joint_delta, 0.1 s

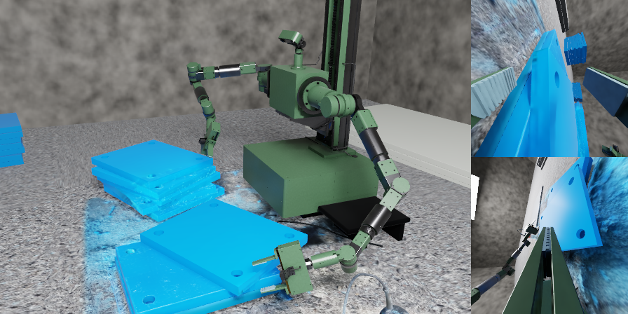R joints -6 71 -18 -104 8 15 145, 447 40 332, 28 88 -37, 24 -44 -86, 0. L joints 89 39 -75 -55 19 -40 -136, 484 718 150, 89 -33 -31, 18 -35 92, 86. Camera 938 1742 965, -32 -88 -34, -94 34 0

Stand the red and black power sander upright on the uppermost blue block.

R507483498493499481501500 L519490490479498511495500
